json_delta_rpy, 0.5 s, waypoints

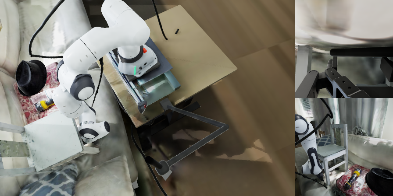R 573 124 -11, 83 -20 -52, 16 98 -12, 70. Camera 243 591 1358, -20 -34 -92, -86 51 0

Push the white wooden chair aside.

{"arm": {"position": {"x": -30.6, "y": -9.9, "z": -7.8}, "rotation": {"roll": 0.6, "pitch": 2.5, "yaw": 0.1}}}
